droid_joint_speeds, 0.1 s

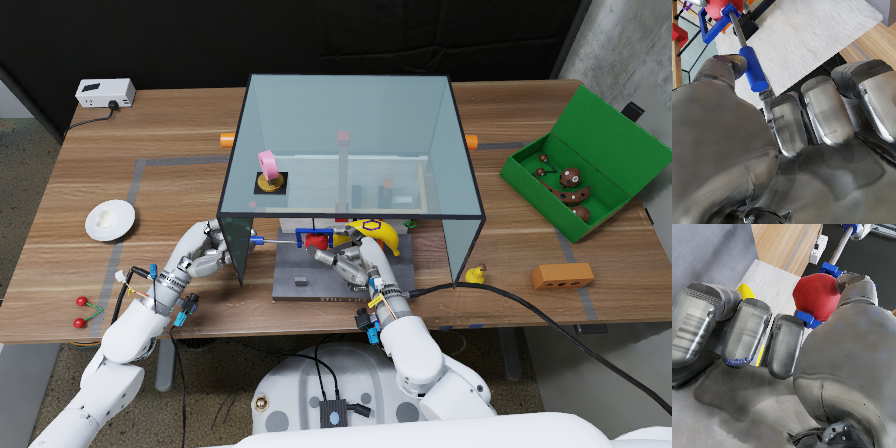R joints -84 -22 -31 -137 3 -26 -24, 403 39 173, 35 91 -23, -77 41 49, 43, tips -65 -139 231, -64 -194 231, -28 -145 132, -7 -147 129, 13 -153 122. L joints 70 48 21 -85 -32 -48 -13, 421 159 178, -2 -100 -8, 99 -1 -10, 9, tips -62 158 214, -64 177 216, -33 152 123, -12 153 120, 8 160 113. Camera 33 31 868, 51 -3 -86, -7 -100 0

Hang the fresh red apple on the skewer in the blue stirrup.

[0.00, -0.01, 0.00, 0.00, 0.01, 0.01, 0.02, 1.00, 0.000, 0.000, 0.000, 0.000, 0.000, 0.000, 0.000, 0.000, 0.000, 0.000, 0.000, 0.000, 0.000, 0.000, 0.000, -0.01, 0.02, -0.02, 0.07, -0.08, -0.05, -0.11, 1.00, 0.000, 0.000, 0.000, 0.000, 0.000, 0.000, 0.000, 0.000, 0.000, 0.000, 0.000, 0.000, 0.000, 0.000, 0.000]
